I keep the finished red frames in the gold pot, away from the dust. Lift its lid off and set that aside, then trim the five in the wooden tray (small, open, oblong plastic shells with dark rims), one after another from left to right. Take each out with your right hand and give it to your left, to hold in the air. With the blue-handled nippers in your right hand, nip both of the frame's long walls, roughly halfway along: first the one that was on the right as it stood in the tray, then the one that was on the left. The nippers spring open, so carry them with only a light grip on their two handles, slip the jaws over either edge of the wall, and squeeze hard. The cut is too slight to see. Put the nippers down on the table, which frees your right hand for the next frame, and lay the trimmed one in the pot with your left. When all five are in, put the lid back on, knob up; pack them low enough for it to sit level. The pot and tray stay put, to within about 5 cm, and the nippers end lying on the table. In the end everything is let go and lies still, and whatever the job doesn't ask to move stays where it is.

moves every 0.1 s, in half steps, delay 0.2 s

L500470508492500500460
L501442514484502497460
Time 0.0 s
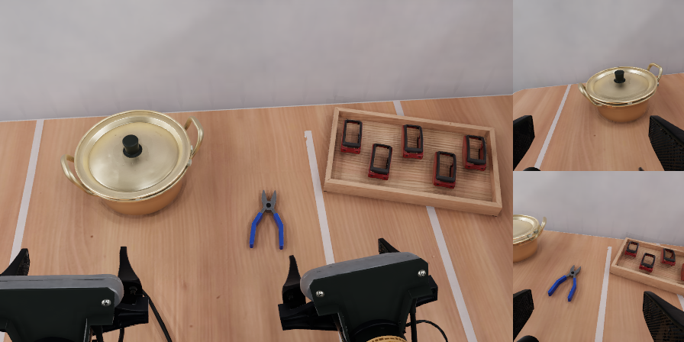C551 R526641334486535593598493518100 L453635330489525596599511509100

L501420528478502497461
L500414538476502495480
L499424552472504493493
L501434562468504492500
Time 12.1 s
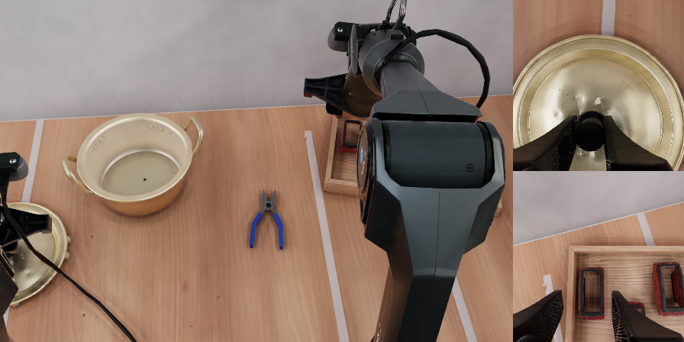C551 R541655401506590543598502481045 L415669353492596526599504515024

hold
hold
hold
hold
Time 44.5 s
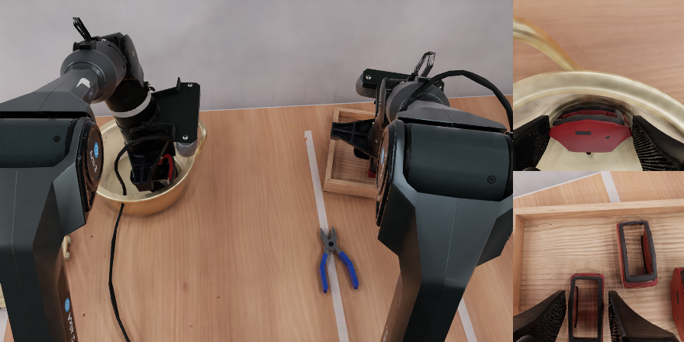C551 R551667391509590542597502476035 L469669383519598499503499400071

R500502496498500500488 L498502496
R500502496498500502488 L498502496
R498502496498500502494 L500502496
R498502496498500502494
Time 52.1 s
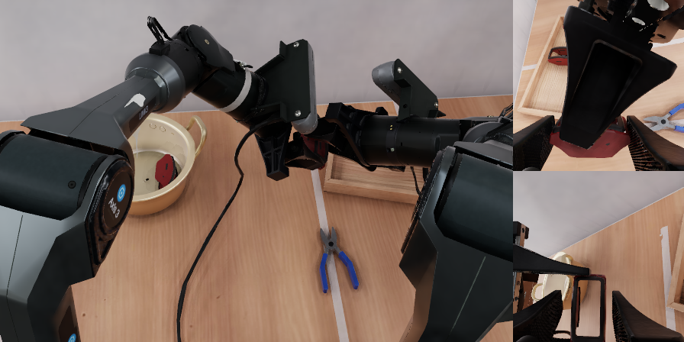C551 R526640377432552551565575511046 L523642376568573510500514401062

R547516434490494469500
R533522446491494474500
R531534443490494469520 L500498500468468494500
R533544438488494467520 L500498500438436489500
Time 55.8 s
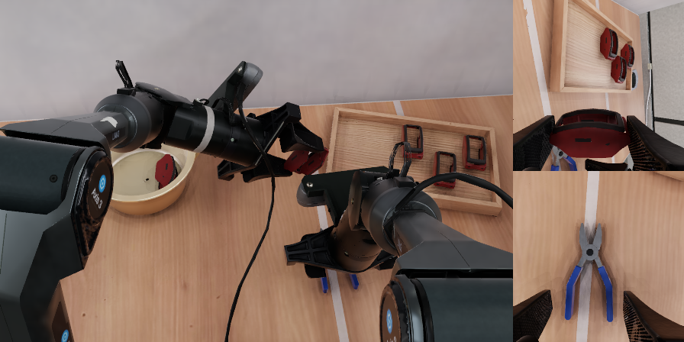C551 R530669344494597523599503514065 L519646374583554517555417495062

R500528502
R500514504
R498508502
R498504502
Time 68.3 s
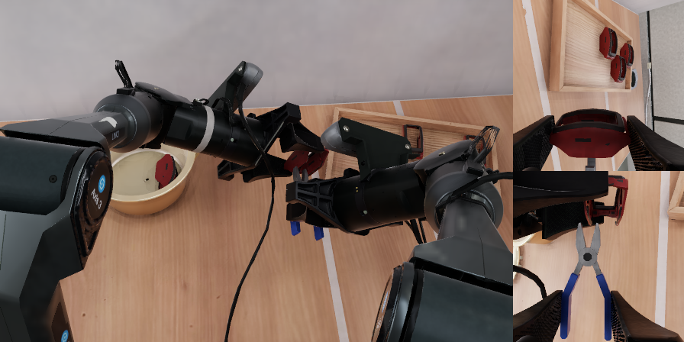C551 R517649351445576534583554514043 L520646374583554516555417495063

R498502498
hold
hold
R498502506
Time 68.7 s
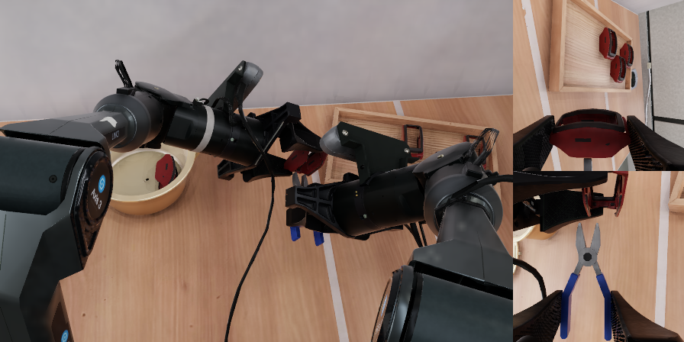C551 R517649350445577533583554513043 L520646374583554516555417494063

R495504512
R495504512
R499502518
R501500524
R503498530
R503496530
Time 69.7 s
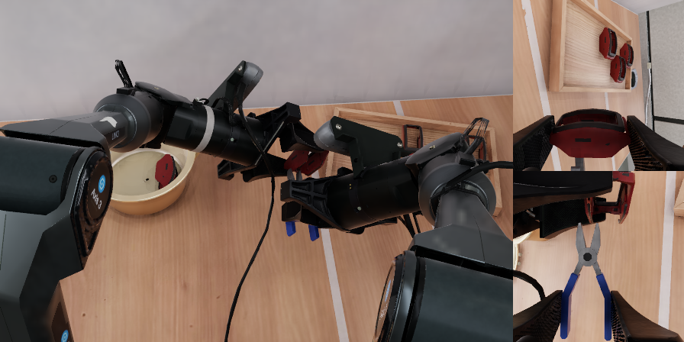C551 R516650353445577531583554513043 L520646374583554516555417494063

R503496516504502500469
R503496514504502500469
R503496514504502500469
R503496514
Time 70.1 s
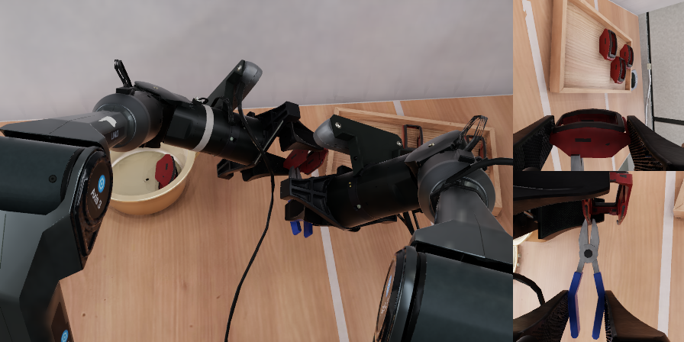C551 R516650353445577531583554513032 L519646374583554517555417494063

R503496512
R504496508
R502498506 L500500496
R502498506 L502500496
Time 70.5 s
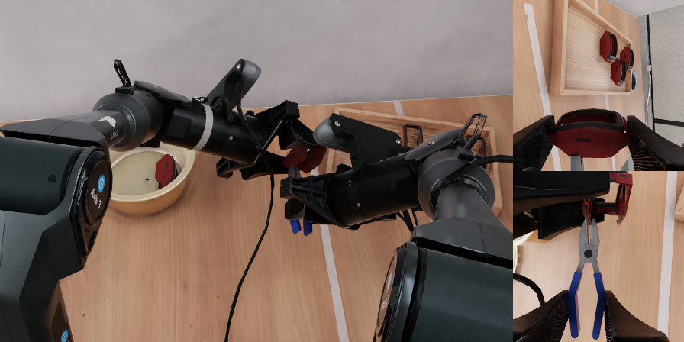C551 R516650354444577531583554514032 L519646375583554518555417494063

R502498504 L502500496
R502498504 L502500496
R502498504 L502502494
L502502494
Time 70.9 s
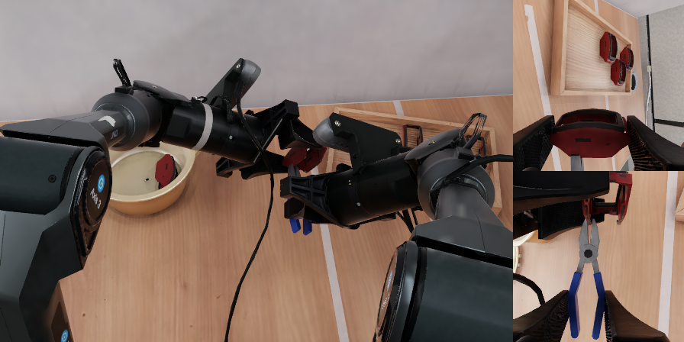C551 R516650354444577531583554514032 L519646375583554518555417494063

L502502496
L500500496
L502500496
L502502496
R502498502500502500514 L500500496
R502498502500502500510 L500500496
R500500502500502500508
R497506490
R497508484496496500500 L498502504
R497508484496496500500 L498502504
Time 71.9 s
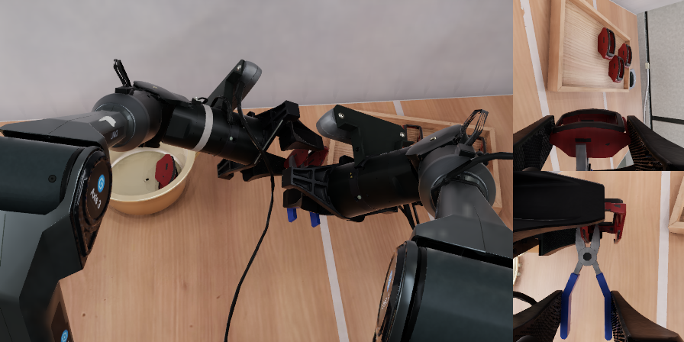C551 R517648357445576535583554513043 L519646374583553516554416495063

R497504488496496500500 L498502506
R498500492496496500500 L498502506
R500498494 L498500506
R498498496 L498500504
R498498498498496500460 L498500504
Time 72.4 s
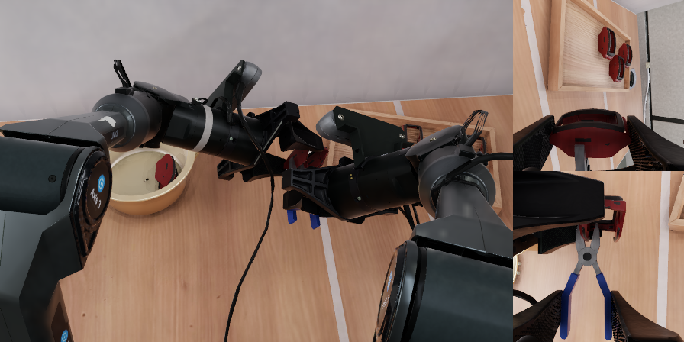C551 R517649356445577534583554513043 L519646374583553516554416495063

R500498498498496500460
R500498500500498500465
R500498500500498500466
R500498500500498500466
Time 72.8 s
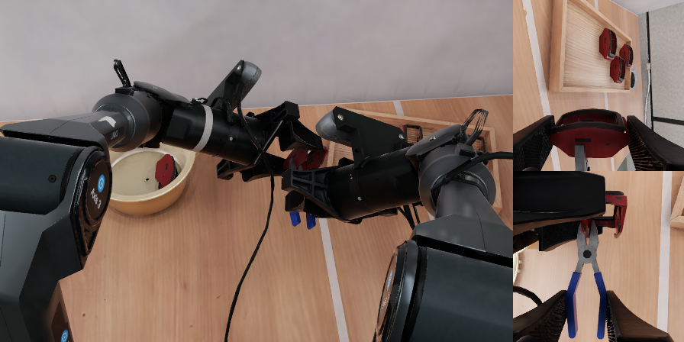C551 R516649356445577533583554512035 L519646374583553516555416495063

hold
hold
hold
hold
R500498500500498500514
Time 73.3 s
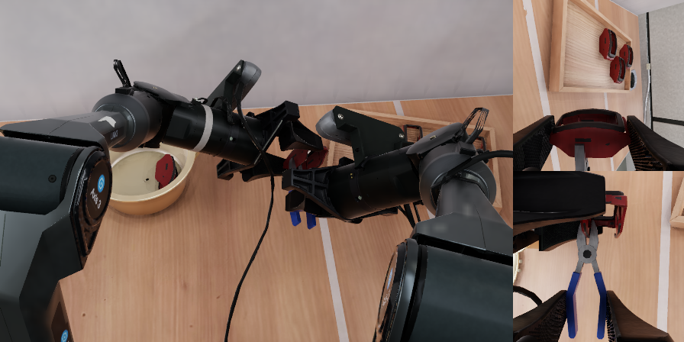C551 R516649356445577532583554513035 L519646374583553517555416496063

R500498500502498500507
R500498500502500500505
hold
hold
hold
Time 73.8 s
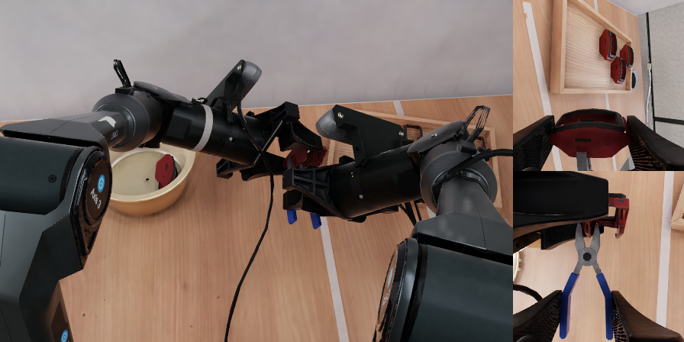C551 R517648356445577532583554514044 L519646374583554517555417494063

R502506468
R505512440
R505512438
R510522458497498488500
R519534479495496474500
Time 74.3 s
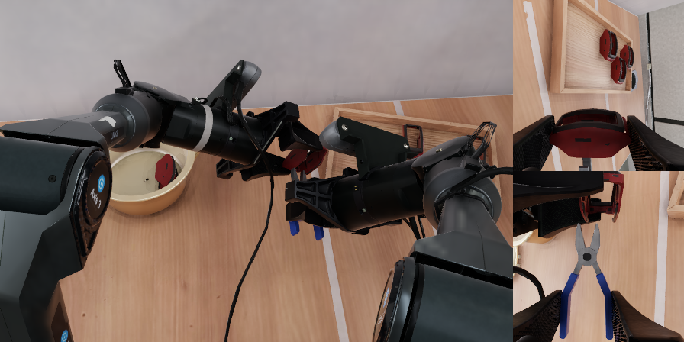C551 R518649349445577533583554513044 L519646374583554517555417495063

R529546489494498462500 L486496503510510506500
R532552494494498456500 L470494505521518513500
R534552496494500456500 L460488508531526518500
R534550496494500456500 L451484510535530520500
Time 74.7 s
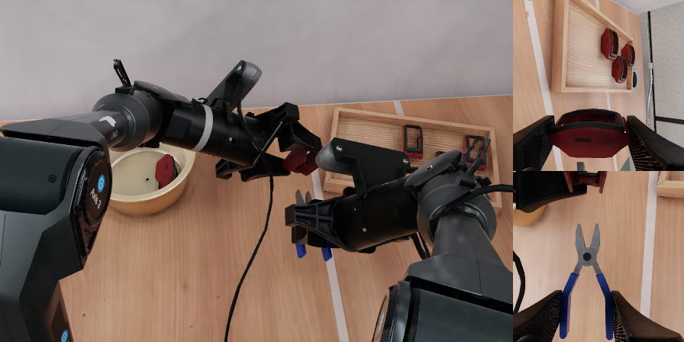C551 R521655346457586529590541513044 L518647374582556516557419490063

R536552496494500456500 L451482510535530522500
R536554496494500456500 L452482508535530524500
R534564496494500460500 L452482508535530524500
R532572498496500462500 L451482510535532524500
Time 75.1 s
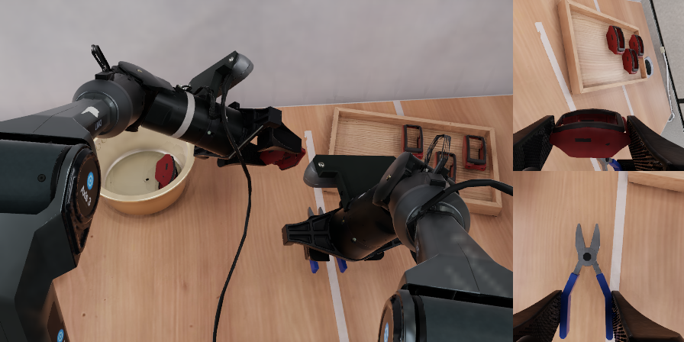C551 R526663345479594526597518513044 L510645376577562514563430467063

R522558501499498476500 L449482510533532526500
R510540502501498486500 L449482510533530528500
R502522504 L449482510533530528500
R498514504 L449484510531530528500
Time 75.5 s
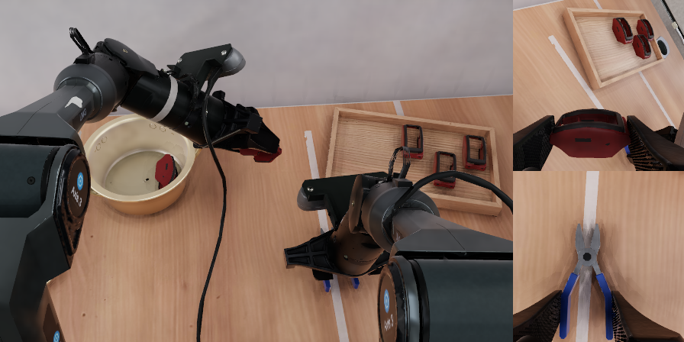C551 R530672344493597523599504514044 L502643377570570513564446446063

R500510502502500498522 L447484509531530530500
R498508500500500500522 L445484509529528529500
R504480506502500500512 L452484508527524527500
R509450514 L458484508523522525500
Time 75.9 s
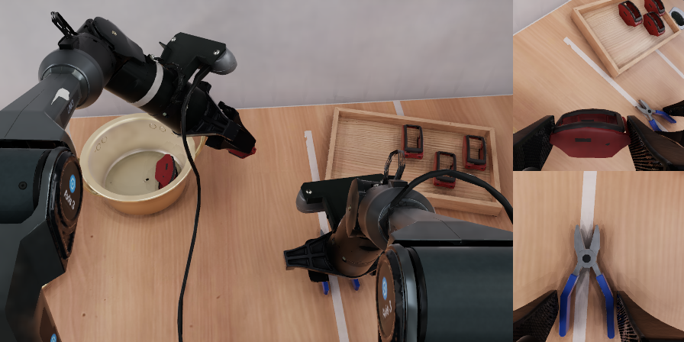C551 R530673345494597524599503513064 L494642378560579514561466428063

R513426523502502498500 L464486508519520523500
R511438521 L474488507513514515500
R524454535506506498500 L474488507513512515500
R536462550508510498500 L472488507513514517500
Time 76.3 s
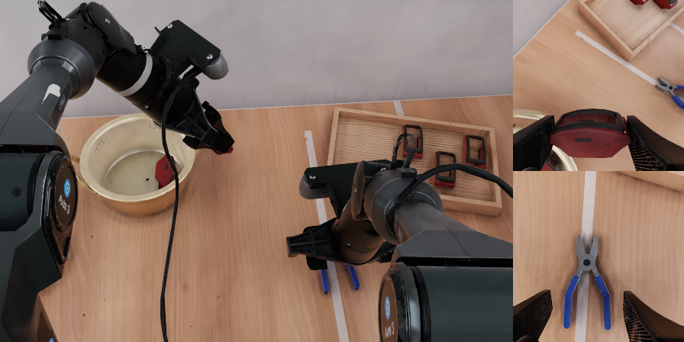C551 R531664347494597524599503513065 L488640379552584516556482419063

R545460566510512498500 L468486508515516521500
R533472552506508498500 L474486509513512517500
R535488554504508498494 L472492509511514517500
R539500560504508498494 L470496508511516519500
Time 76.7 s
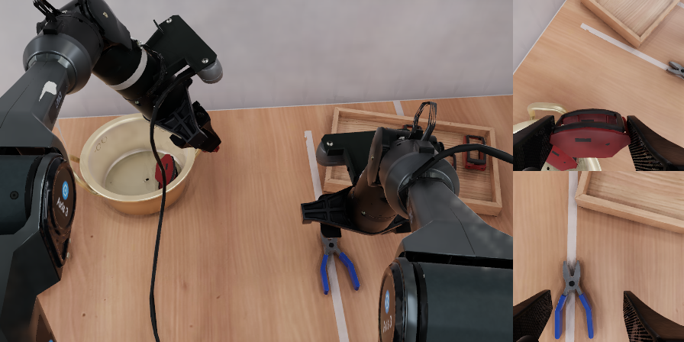C551 R537658356496596529600502507065 L484640380545587518551492414063

R548502572506510498488 L464500508511518521500
R539502562508508498488 L470500507507514516500
R539500566510510498488 L470506507507514518500
R542500574512512501493 L468510508507516518500
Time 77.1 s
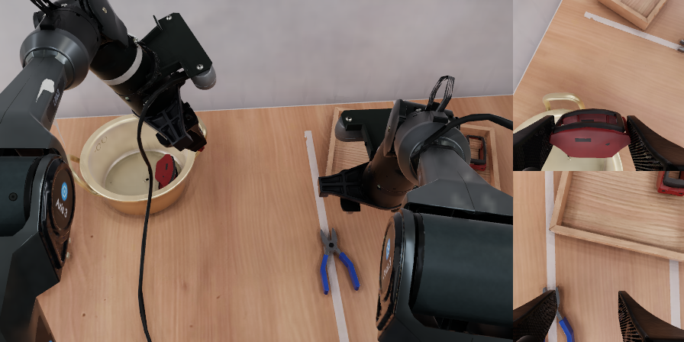C551 R543659365498596530600501502051 L479640380538591519544501410063

R548500582512512501500 L466516508507518522500
R539500568512510499500 L472512509505514518500
R539500568512510499500 L469516510503514518500
R542500572512512499500 L467518512503516518500
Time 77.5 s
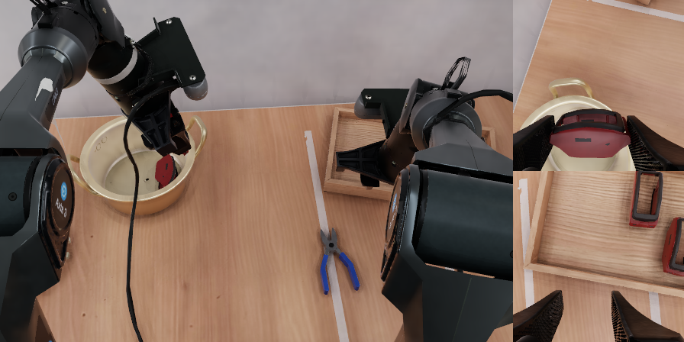C551 R550659375499594533600502496044 L475641380530594519535507407063

R550500583512514499500 L465522512503518522500
R541500566510512498500 L471518511501514518500
R541500564510512500500 L471518511501514518500
R539500562510512500500 L471516511501514516500
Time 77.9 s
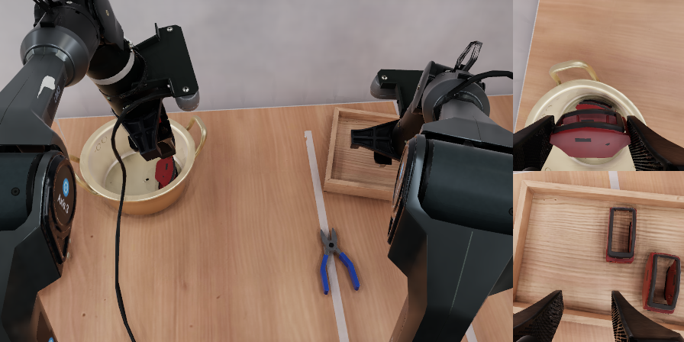C551 R556660385502593537600502491044 L470644381522596517526511404063

R539500564510512498500 L473516511499514516500
R533500556510510498500 L475516511499514514500
R528498547508508498500 L480514509499512512500
R522498535506506498500 L486510507500508510500
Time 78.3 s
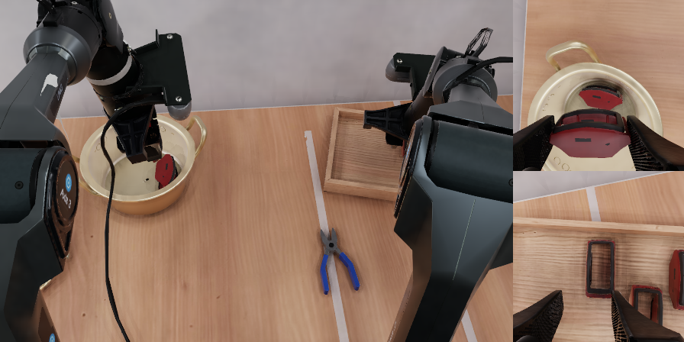C551 R561661394503592540599502486044 L466646382515598516518513403063

R515498523506506498500 L484512509500508510500
R507498512 L482512509499510512500
R506498508 L482514509499512512500
R506498508 L484514509499512512500
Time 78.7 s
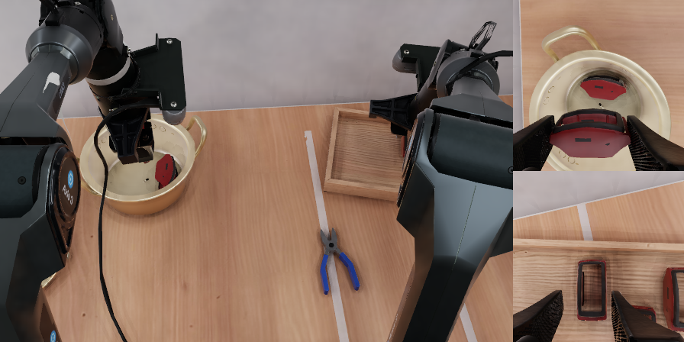C551 R563661397504591541599503484044 L463647382510598515513514402063

R505498510 L484512509499512512500
R505498510 L484512509499512512500
R506498508 L488510507500510508500
R504498506 L496508508500506506500
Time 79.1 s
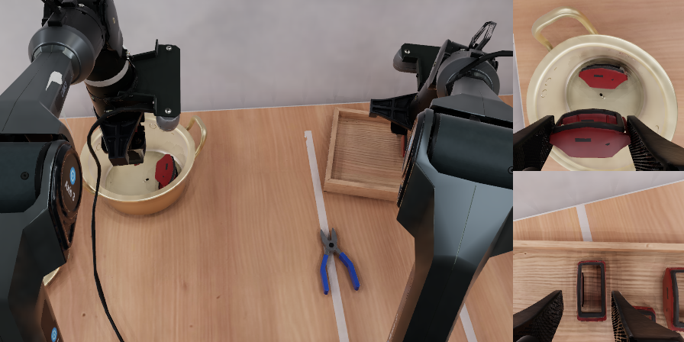C551 R564661398505591542599503483044 L460649383505599514507514401063

R502498504 L500506506
L502506506
L502506506
L504504506
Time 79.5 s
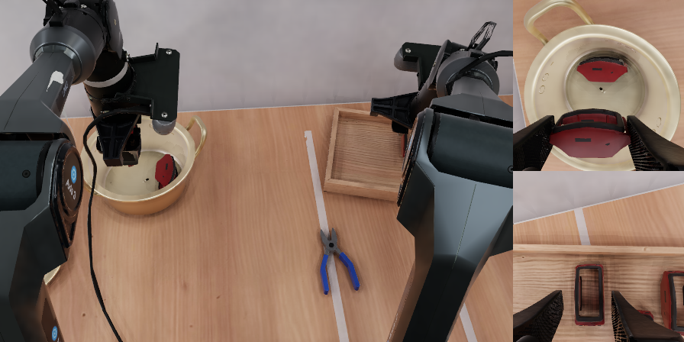C551 R564661398505590543598502483044 L459649383503599513504513401063

L502504506
L502502504
hold
hold
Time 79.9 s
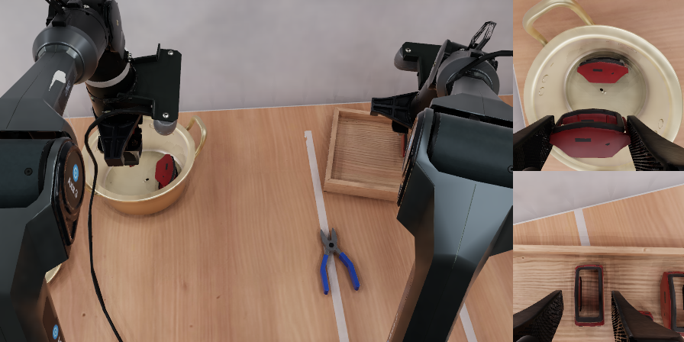C551 R564661398505590543598502483044 L459650383503599513504513401063

hold
L504530502492502500500
L506560500484502499500
L506560498484502499500
R500514504500496500500 L506566496482500499500
R500528510500492500500 L508570498482500501500
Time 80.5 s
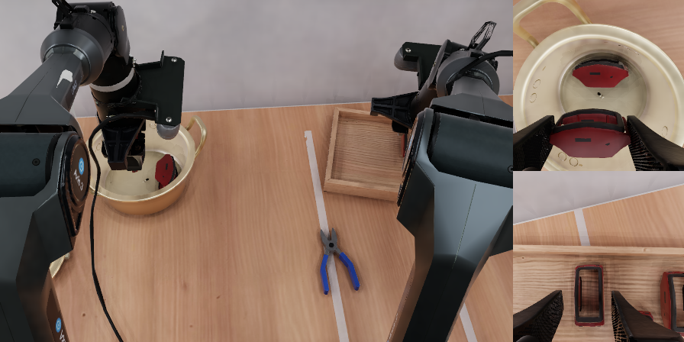C551 R564661398505590543598502483044 L460657383503600506503506400063

R500530510500492502500 L506560500486500499500
R502526510 L506546500492500500500
R502520508 L504532500
R502512508 L504522502
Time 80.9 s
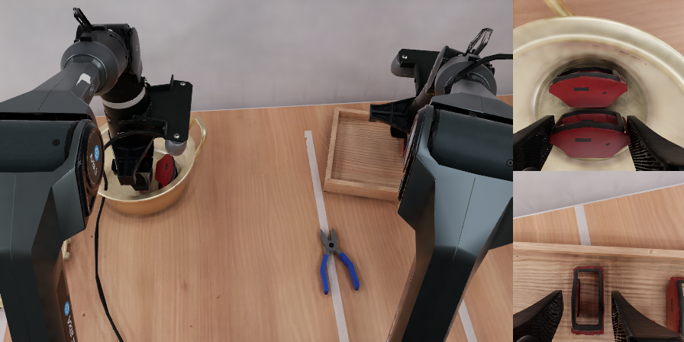C551 R564665399504591542599502487044 L461667382503600498502498400063

R502506506 L504518498
R502502504 L502514494
L500510492
R500500502502502500494 L500506490496498500514
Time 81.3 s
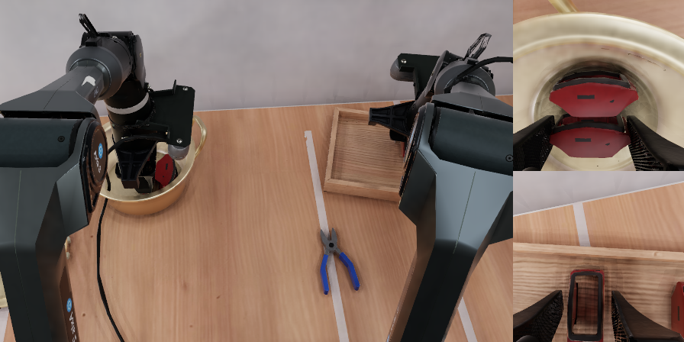C551 R564667400504591542599502487044 L461669384503600499502499400063

R500500500500502500494 L500506490496498500508
R500500500500502500488 L500504492
R498500498500500502488 L500504494
R498500498500500500488
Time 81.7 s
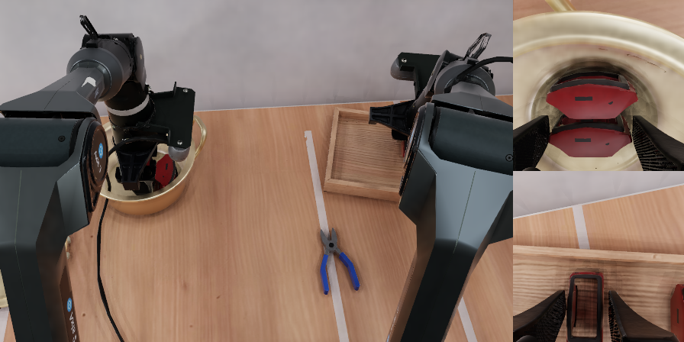C551 R565667401504590543599502486035 L461670383503600499502498400071

R500500498500500500488
R500500498500500500488
R500500498500500500494
R500500498500500500494
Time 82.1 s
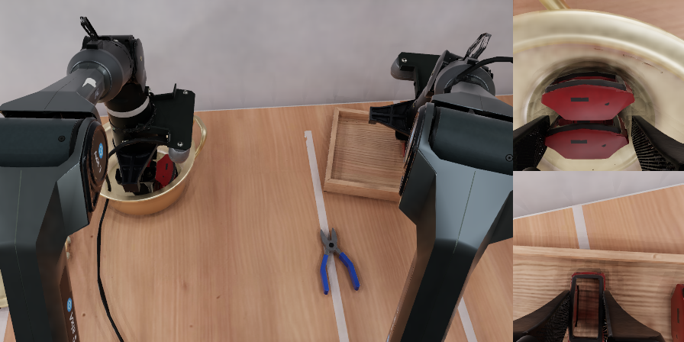C551 R565667401504590543599502486029 L461670383503600498503498400071

R494454496500500504494 L498454502510500500500
R488406493502498506504 L496408504520500499500
R471406485503496516500 L506388502524500495500
R457422478507494524500 L516386499524500491500
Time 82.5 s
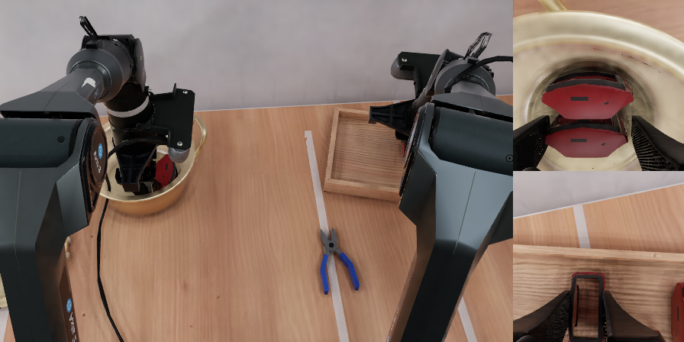C551 R564663400502591542599503487029 L461666383503600501503501400071

R447452473508492530500 L522402493519502489500
R439472469506490532500 L547426486511504481500
R438480465506490534500 L569444483507506472500
R438482465506490534500 L581454484506506468500
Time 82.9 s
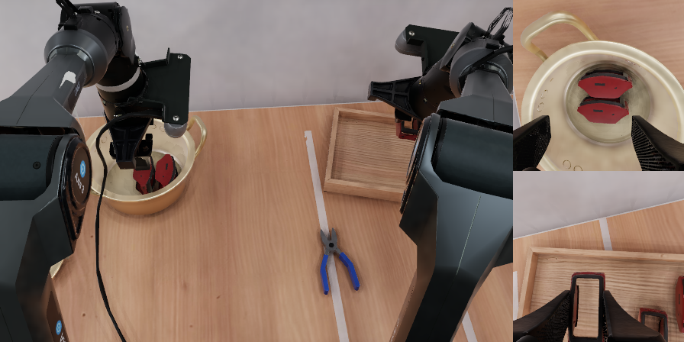C551 R557653397489588547598518490029 L464650384508599514504514401071

R438480467506488534500 L589460482504508468512
R438476467508488534500 L591464480504508466512
R438476467508488532500 L589466478504508468507
R438476467508488534500 L589466480502508466500
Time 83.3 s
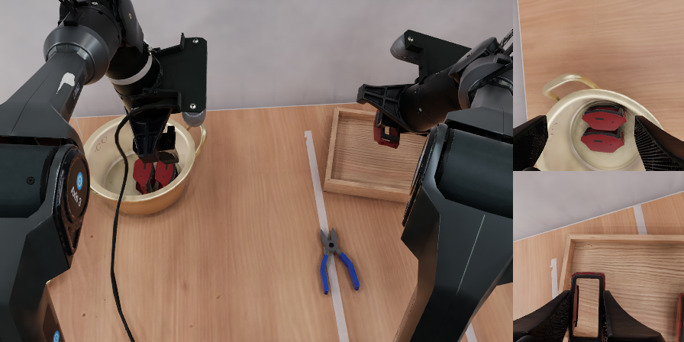C551 R548650392471582549593536495029 L477645382524596516504515401082

R436476467508488534500 L591466482502508466500
R436476467508488534500 L589468484502506466500
R434474467508488534500 L591468482502506466500
R436474467510488535500 L591468486504506466500
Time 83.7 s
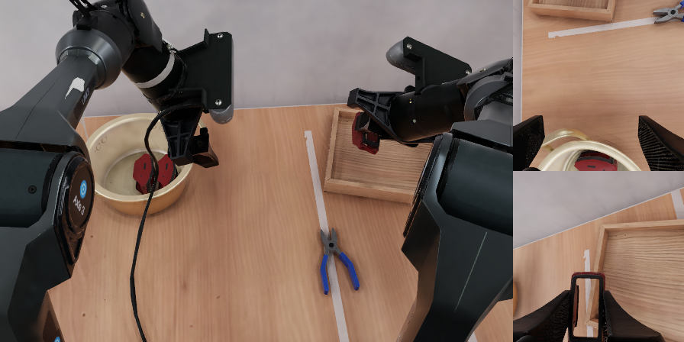C551 R540648388456574551586551500029 L491642379541590513503513401082

R439474469510490533500 L585470488504506468500
R455478478507492524500 L562474493505504476500
R461480480507492520500 L552476495505504480500
R465480482507492518500 L544478496505502482500
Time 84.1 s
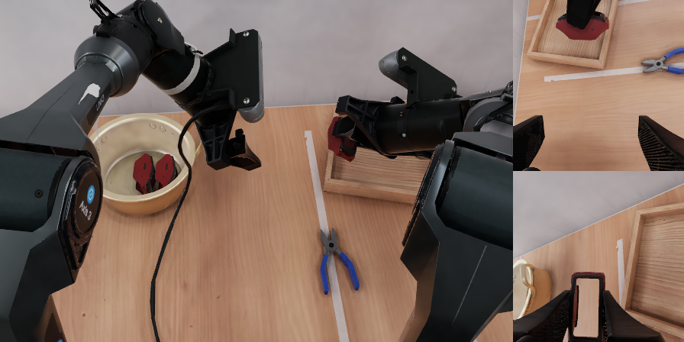C551 R531645384443564552576564505029 L505640376556582511502512401082

R465482480507492518500 L542478496503502484500
R467482482505492518500 L538480498503502486500
R473482485505492514500 L532482498503502488500
R477482487505494512500 L526484499505502488500
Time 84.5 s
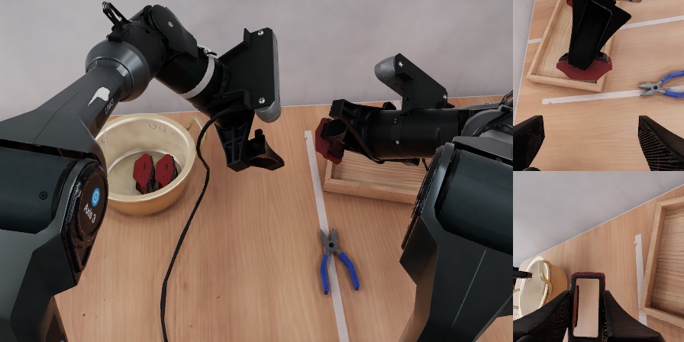C551 R528644382437558552571570507029 L511638375562578511502512401082

R479484487503494512500 L524488501502502490500
R479484487503494512500 L522488501502502490500
R479486489503494512500 L522488499502502490500
R479486489505494510500 L520490501502502492500
